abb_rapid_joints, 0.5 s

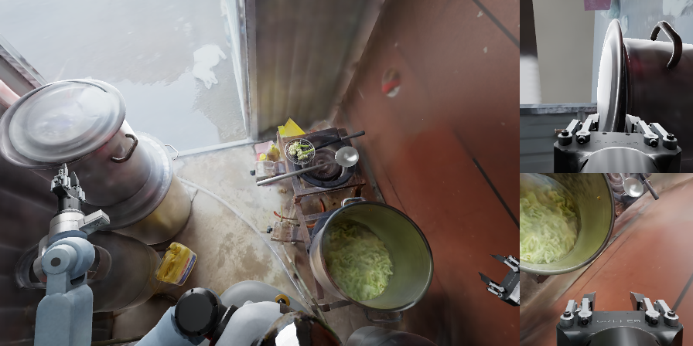R joints -43 -31 43 105 35 -20 -74, 435 -373 475, 52 4 -85, 85 -2 52, 50. L joints 148 -71 -140 -125 -6 20 27, 123 752 481, 56 80 -20, -13 -16 -98, 39. Camera 92 92 1155, 39 21 -90, 48 -88 0
T_ROB_R: MoveAbsJ [-42.9,-31.0,43.2,104.5,35.4,-19.9,-73.9], vmax, fine, tool0;
T_ROB_R: g_MoveTo 50.0;
T_ROB_L: MoveAbsJ [147.8,-70.8,-139.7,-125.3,-6.4,20.3,27.3], vmax, fine, tool0;
T_ROB_L: g_MoveTo 38.6;

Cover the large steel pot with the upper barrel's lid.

T_ROB_R: g_MoveTo 50.5;
T_ROB_L: MoveAbsJ [139.0,-61.0,-119.0,-127.2,7.5,34.2,6.4], vmax, fine, tool0;
T_ROB_L: g_MoveTo 37.6;
